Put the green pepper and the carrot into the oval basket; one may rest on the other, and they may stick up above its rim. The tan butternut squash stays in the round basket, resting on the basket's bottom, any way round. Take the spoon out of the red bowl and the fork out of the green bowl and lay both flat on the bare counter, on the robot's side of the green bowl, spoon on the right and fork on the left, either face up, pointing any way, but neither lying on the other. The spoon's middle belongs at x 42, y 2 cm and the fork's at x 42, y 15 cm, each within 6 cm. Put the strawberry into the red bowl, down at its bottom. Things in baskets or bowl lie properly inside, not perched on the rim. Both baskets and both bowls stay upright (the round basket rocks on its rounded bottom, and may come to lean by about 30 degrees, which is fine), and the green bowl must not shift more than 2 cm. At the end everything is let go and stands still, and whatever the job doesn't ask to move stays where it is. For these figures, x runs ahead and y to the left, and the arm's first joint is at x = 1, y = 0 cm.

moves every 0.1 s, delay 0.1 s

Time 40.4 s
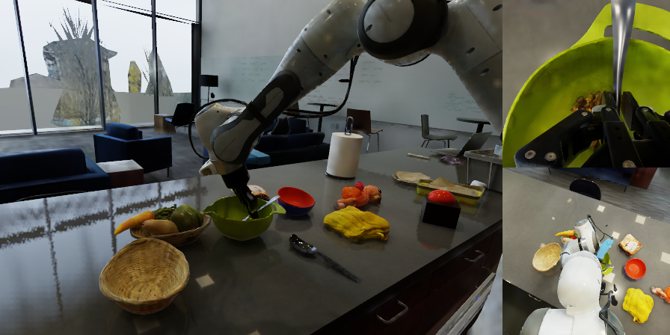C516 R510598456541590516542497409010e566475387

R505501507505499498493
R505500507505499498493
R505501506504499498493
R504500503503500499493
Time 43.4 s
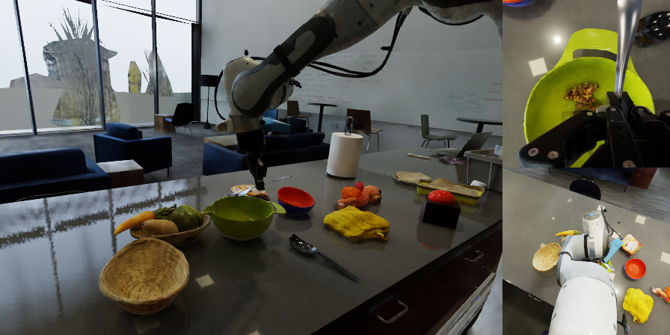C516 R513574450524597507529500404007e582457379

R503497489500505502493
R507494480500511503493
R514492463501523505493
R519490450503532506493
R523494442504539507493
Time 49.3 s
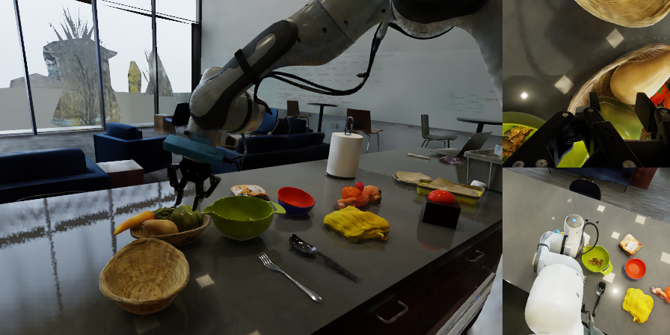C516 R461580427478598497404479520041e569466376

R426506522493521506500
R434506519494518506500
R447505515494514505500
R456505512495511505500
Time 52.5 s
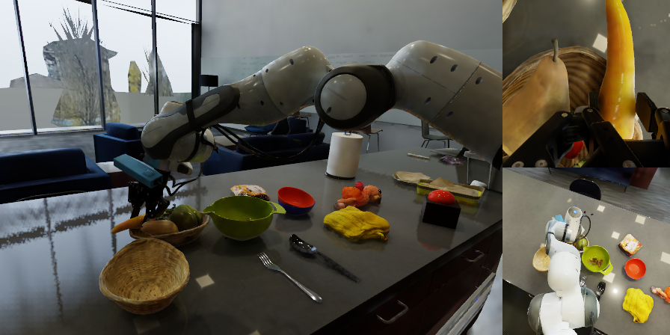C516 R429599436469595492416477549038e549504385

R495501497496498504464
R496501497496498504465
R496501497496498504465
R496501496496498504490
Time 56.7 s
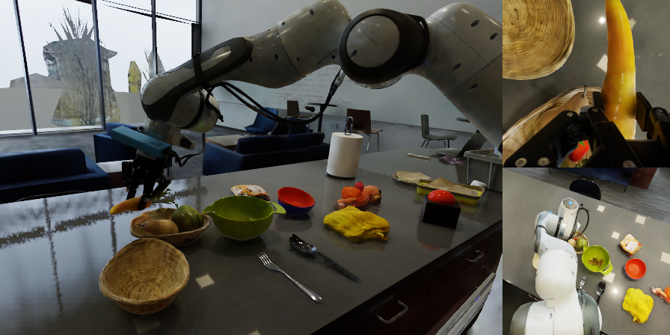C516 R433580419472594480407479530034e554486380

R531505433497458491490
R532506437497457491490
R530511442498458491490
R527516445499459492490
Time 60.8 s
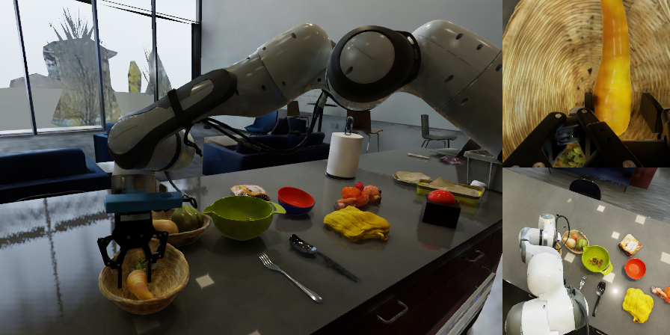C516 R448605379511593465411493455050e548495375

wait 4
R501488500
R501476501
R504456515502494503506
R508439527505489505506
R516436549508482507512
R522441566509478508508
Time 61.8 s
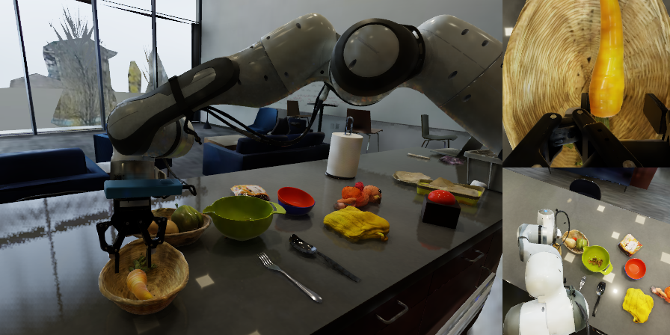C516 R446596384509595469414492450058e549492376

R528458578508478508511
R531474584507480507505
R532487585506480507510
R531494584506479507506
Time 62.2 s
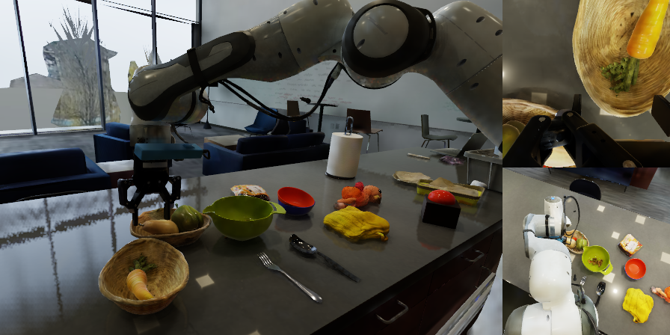C516 R450583409505598481425491435070e554485380

R526495578507479508512
R520494574507480509506
R514494562506482508509
R511494554506484507500
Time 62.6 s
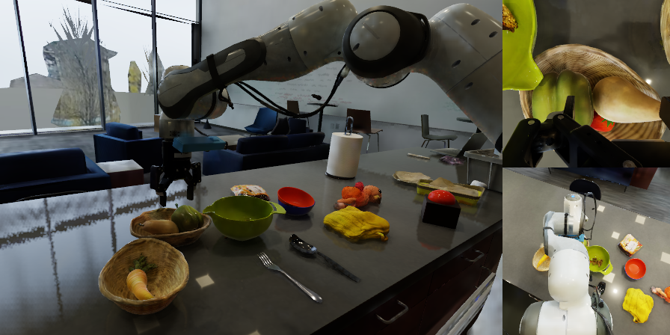C516 R458582434502599488438492422082e559485386

R507495541505486506500
R503497532504489506500
R500499519502492504500
R498501510501494503500
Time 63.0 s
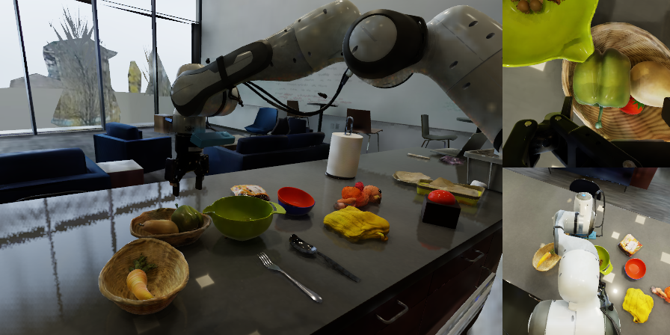C516 R461580446499600493446494416086e561485390

R497501505501495503500
R497502503500496503500
R497502503500496502500
R497502503500496502500
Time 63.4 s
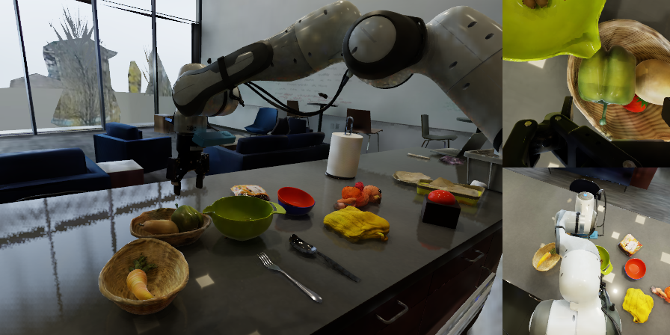C516 R461580448499600493447494415086e561485390

R497501503500496502500
R498501502500496502500
R498501502500497502500
R498501502500497502500
R498501502500497502500
R498501502500497502500
R498501502500497502500
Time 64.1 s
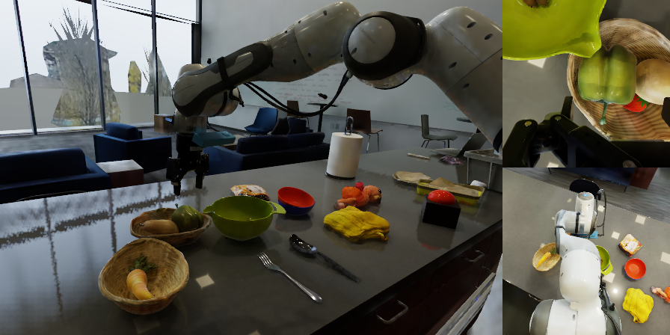C516 R461580448498600494448494415086e561485390

R498501502500497502500
R499501502
hold
hold
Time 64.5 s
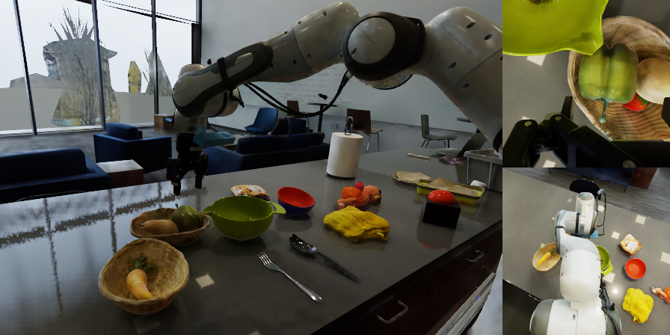C516 R461580448498600494450494414086e561485390

hold
hold
hold
hold
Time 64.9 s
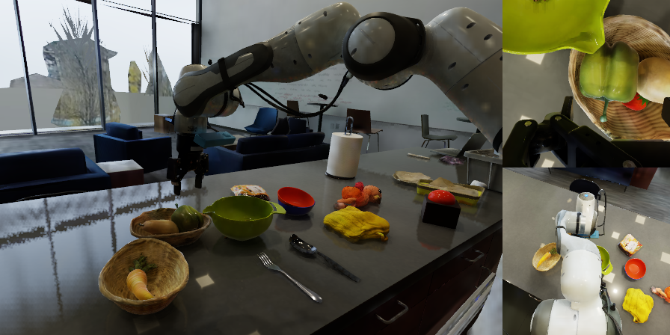C516 R461580449497600494450493413086e561485391

hold
hold
hold
R500512499
R500524499500501500500
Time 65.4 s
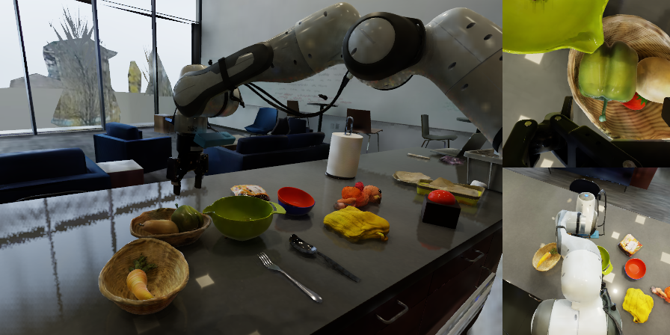C516 R460581449497600493450493413086e561486391

R499537498
R498545498
R498542499
R497536499
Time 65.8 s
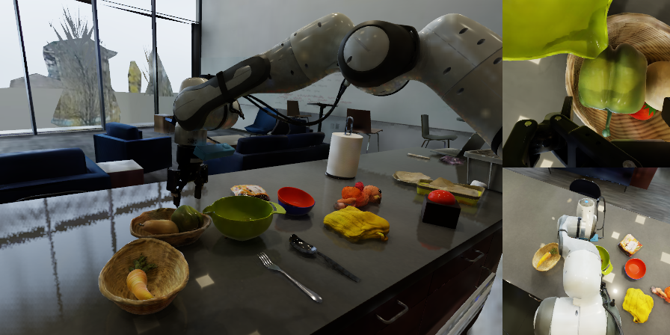C516 R460590448496600493450492414086e560489392

R497527499
R496519499
R497510500
R497504500
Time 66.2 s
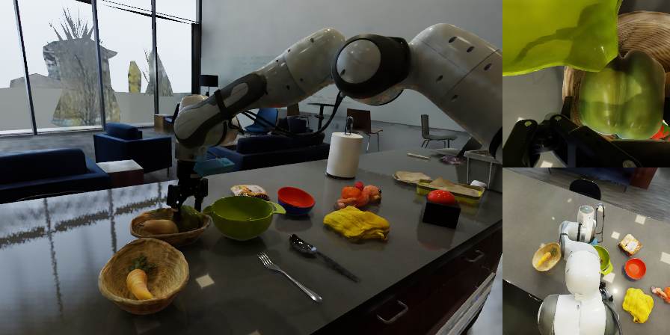C516 R460600448496600492450492414086e558493393

R498501500
R498502499
R499501499501501499460
R499501499501501499460
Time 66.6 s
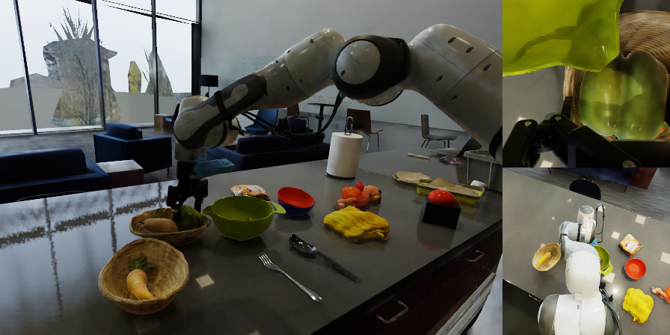C516 R460600448496600493450492414084e558493393

R500503498501501499460
R502507496500501498460
R502507496500501498460
R503507496501501498460
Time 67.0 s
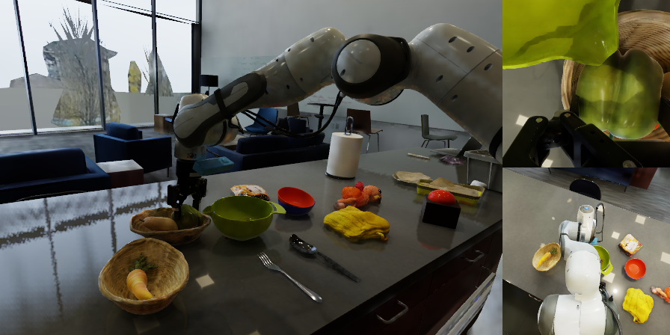C516 R459599448495600493450492414074e558493393

R503507496
R503507496
R500497496
R497487496
R494473495
R491460494
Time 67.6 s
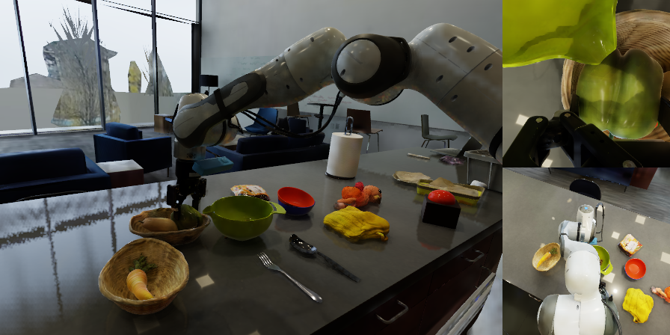C516 R459598448495600494450492414074e558493393

R494443491
R497430488500502498490
R501431487499502497490
R504437486499503497490
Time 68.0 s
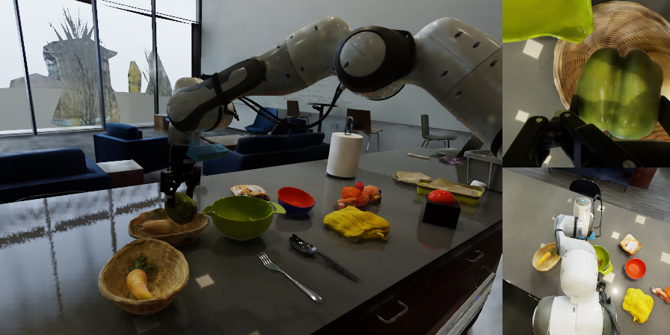C516 R455586446494600495452493413074e558490391

R506457488499503497490
R506475491498503498490
R507488493498503497490
R507494494498503497490
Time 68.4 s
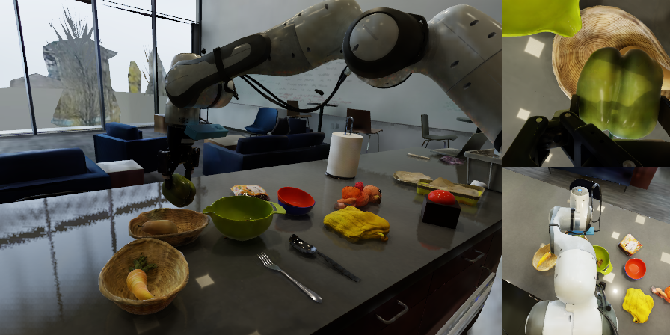C516 R455574445494600495452493413074e560485388

R507494494498503497490
R506494494498503498490
R506494495498503498490
R506494495498503498490
R505493495498503498490
R505493495498503498490
R505493495498503498490
R505493495498503498490
R505493495498503498490
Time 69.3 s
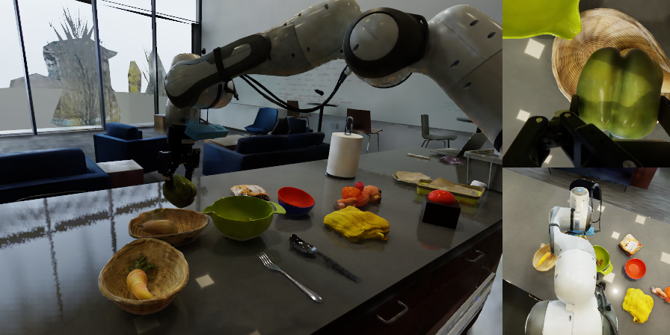C516 R455575444495600495452493413074e560485388

R504493496498503498490
R503493497
R501493498
R500495498
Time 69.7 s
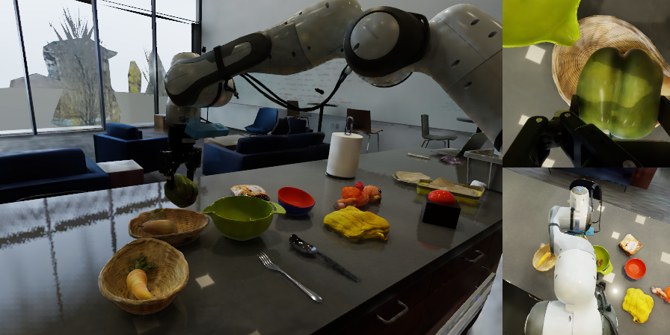C516 R456574444497600494450493414074e560484388

R499496498
R499497499
R499497499
R499497499
R499497499
R499497499
R499497499
R499497500
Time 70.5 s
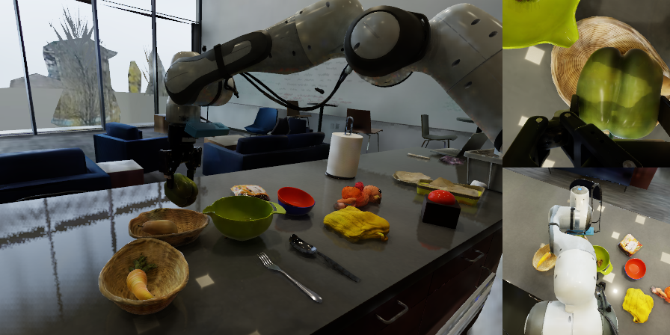C516 R456573443497600493449493414074e560484388

hold
hold
hold
hold
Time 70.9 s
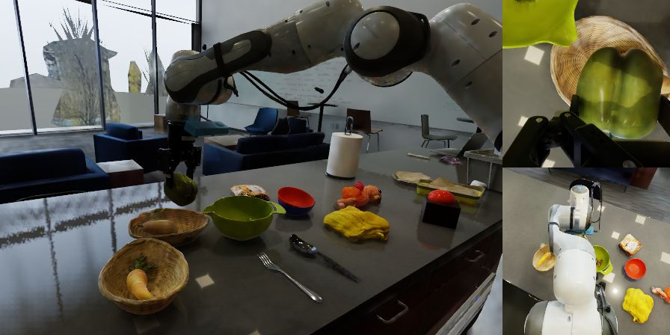C516 R456573443497600493449493414074e560484388

hold
R501502488501502500490
R501503477501504500490
R502505454501508500490
R503506437502512500490
R506507425503514500490
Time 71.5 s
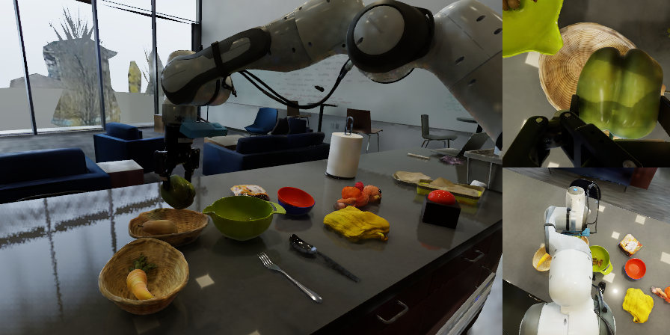C516 R455573436498600493445493417074e560481385

R510507421503516500490
R513508422503516500490
R515508426503516500490
R515511430503516501490
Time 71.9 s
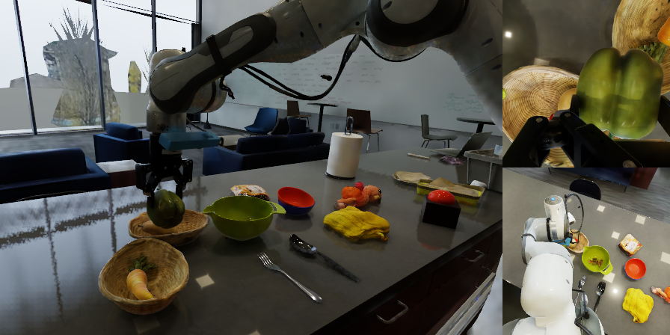C516 R454576413499600495433495426074e561473375

R513515433503515501490
R511524447502512501490
R508531460502509502490
R506534479502505502490
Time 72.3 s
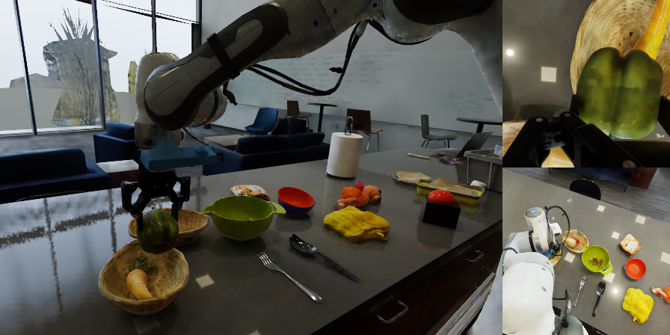C516 R456580393499600496423497437074e563467367

R504535491502503502490
R501532498
R497530501
R496522500502499503490
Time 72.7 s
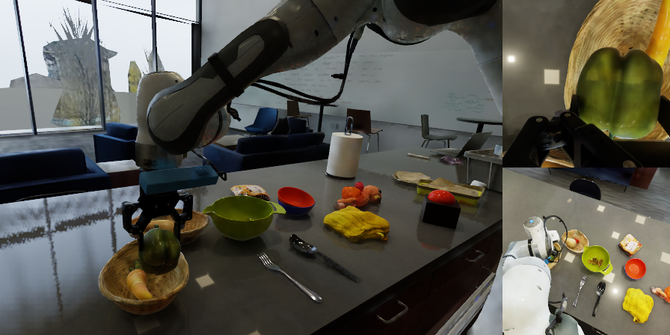C516 R458589389500600496420497440074e562468366

R495515499502499503490
R495509498502499502514
R496506498502499502514
R496505498502498502514
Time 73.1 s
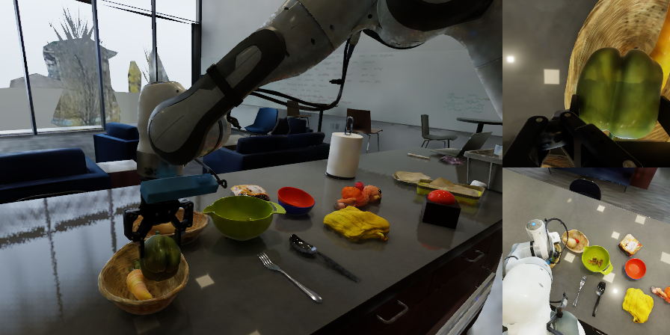C516 R458592389499600496420497441077e561469366

R496505499502498502507
R496505499502498502500
R496505499502498502500
R496505499502498502500
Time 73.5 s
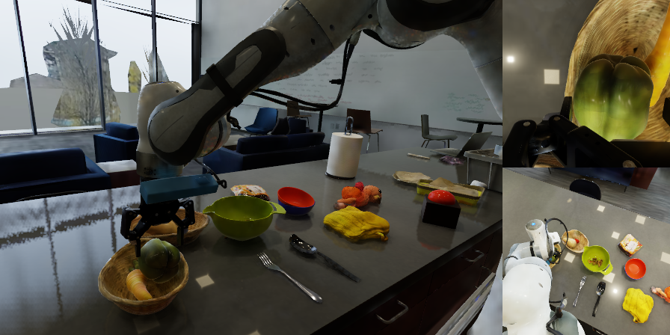C516 R458592389499600496420497441087e560469366

R496505499502498502500
R497505499
R498505500
R499504500
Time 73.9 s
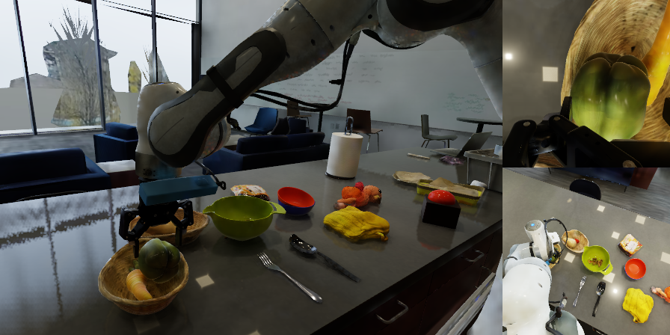C516 R457592389498600497420497440087e560470366

R500502501
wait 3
R500490501
R500479501
R499465515498503501500
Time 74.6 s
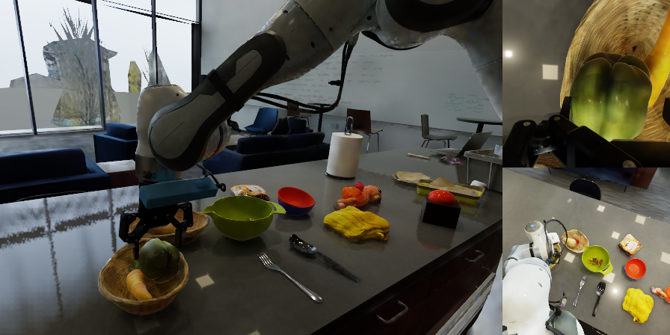C516 R457593389498600498421497439087e560470366

R499451529496505502500
R501454550493508503500
R502462565490510503500
R501479573489509503500
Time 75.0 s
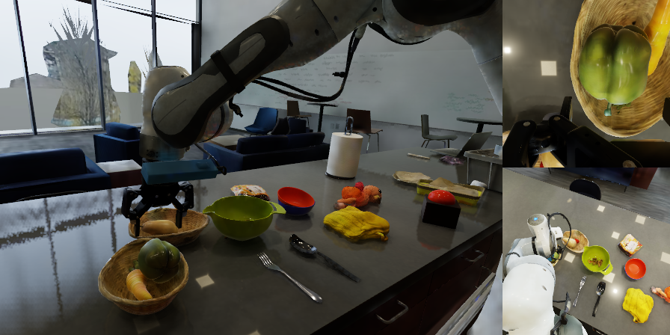C516 R456583399494600498417494444087e563468369

R498493575490507503500
R494504573490506504500
R489511571489505504500
R487512565489505504500
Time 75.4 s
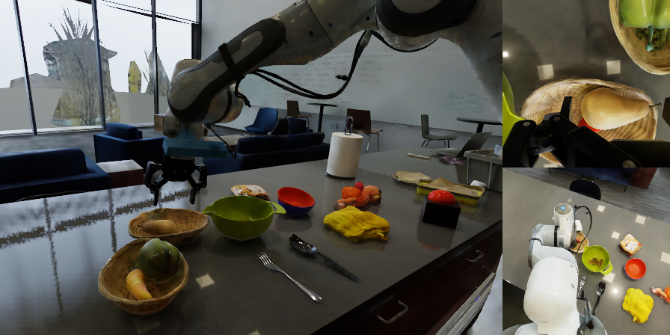C516 R458579423489599494412488454087e565471378

R485511561490504504500
R485508552491503504500
R485506544491502504500
R486503532492501504500
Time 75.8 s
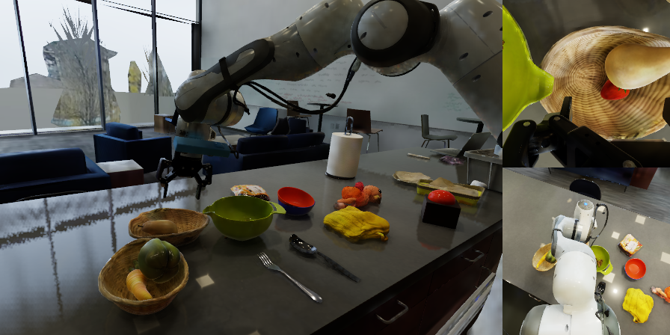C516 R457583443486598489410483461087e562481387

R487502524493500503500
R489500512494499503500
R490498504494498502500
R492497498495498502500
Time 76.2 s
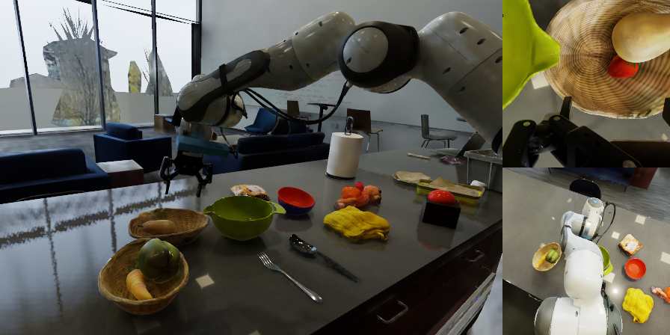C516 R456585451484598488409481464087e561488392

R493496496495497502500
R495495495495497502500
R495495494495497502500
R496496494495497502500
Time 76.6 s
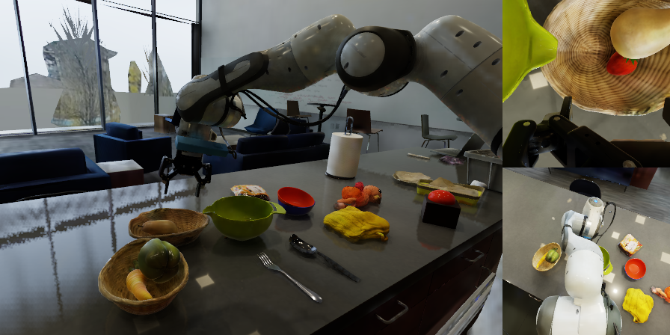C516 R455585452484598487409480464087e560489393

R496496494495497502500
R496496494495497501500
R496497494495497501500
R496497494495497502500
R496497495495498502500
R496497494495498502500
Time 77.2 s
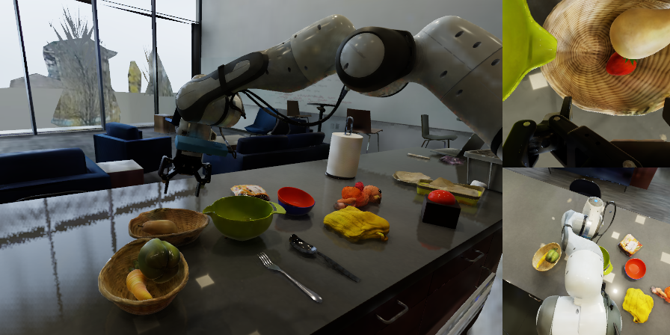C516 R455585452484598487409480464087e560490393

R496496495496498502500
R496496495496497502500
R497496495496497502500
R496496495496497502500
R495503489502493506484
R493510483509489511484
R490523480510489511484
R492532476507490508494
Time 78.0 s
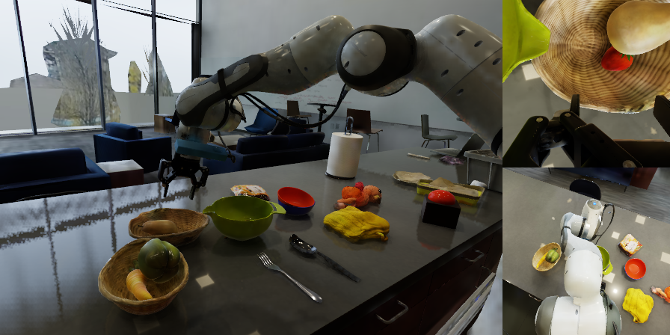C516 R452587451478597492412477459072e560489392

R494534480503493504500
R493534488501495503500
R491532496500497502500
R489530499500497502500
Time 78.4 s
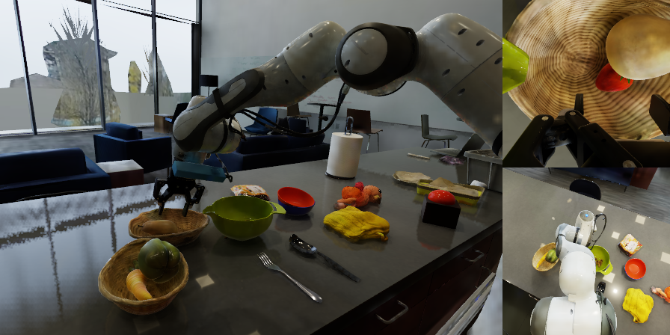C516 R449598446475597496415476453067e558490390

R489525501499498502500
R487519502499498502500
R487515502499498502500
R487513502500498502500
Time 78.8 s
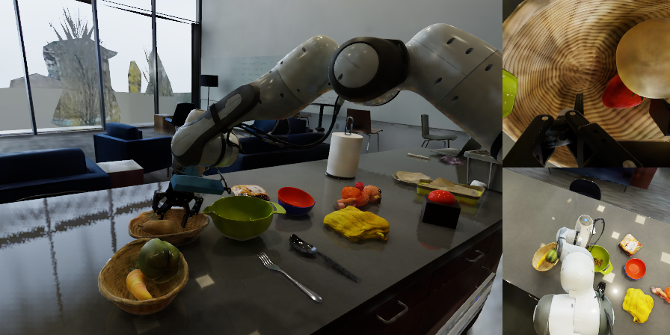C516 R449606445475597495415476453067e556494391

R488513502500498502500
R488514501
R490510502
R493509501
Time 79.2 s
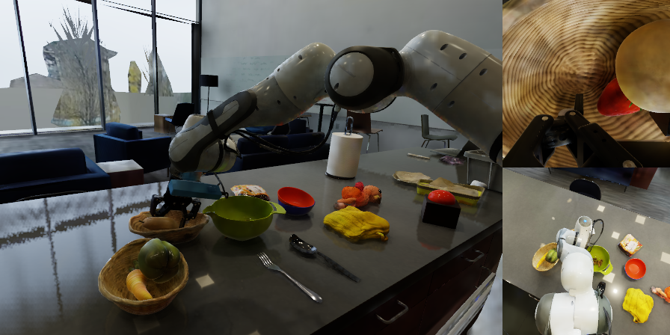C516 R447609445475597496415476453067e555498391

R499509500
R503509499500498499500
R505510499501498497491
R506510500501499496491
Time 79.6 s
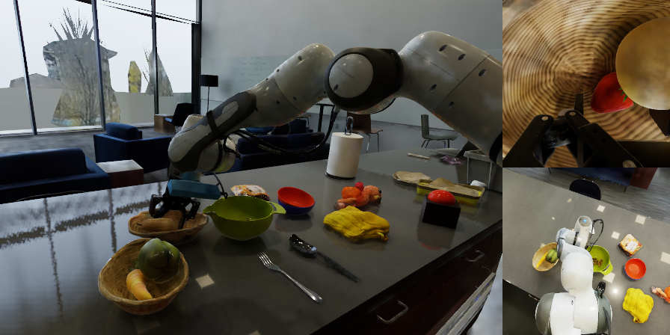C516 R446609445474597496416476452066e555498391

R506510500502499495489
R506511498501499494500
R508511499501500493491
R508511499500500493500
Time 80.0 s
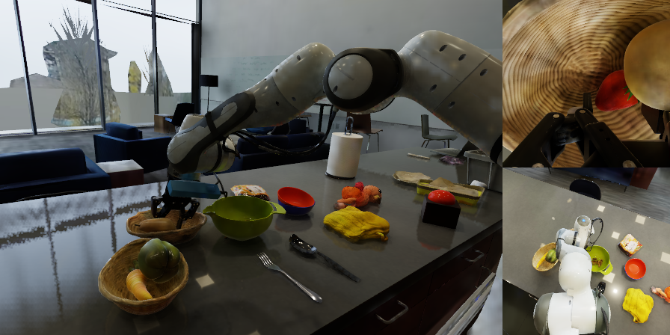C516 R447609446476597499416479451053e554498390

R509511499499501492492
R509511499499501492495
R508511501499501493460
R506511501499500494460
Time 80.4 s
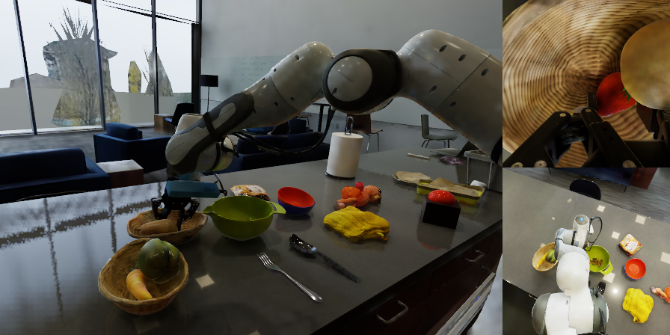C516 R448609446480598500415482451043e553498389

R506511501499500495460
R506512501499500496460
R506512501499500496460
R506511501499500496460
